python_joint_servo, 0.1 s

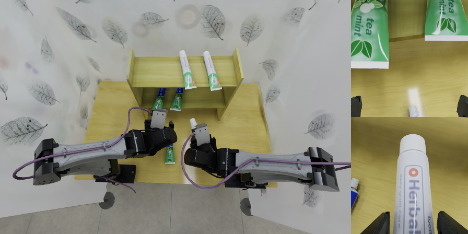R joints 83 67 40 -34 48 50, 156 -77 173, 78 22 -58, 31 -95 5, 34. L joints -71 70 47 -34 -45 -49, 205 79 200, 79 -15 -59, -15 -99 4, 70. Camera -74 -3 896, 40 4 -92, 4 -100 -2
right.servo_j([1.441, 1.166, 0.692, -0.596, 0.846, 0.877])
right.gripper.move(0.034)
left.servo_j([-1.240, 1.215, 0.827, -0.593, -0.777, -0.864])
left.gripper.move(0.070)

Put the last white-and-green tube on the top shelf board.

right.servo_j([1.453, 1.268, 1.087, -0.990, 0.878, 0.947])
right.gripper.move(0.000)
left.servo_j([-1.283, 1.053, 0.605, -0.618, -0.790, -1.009])
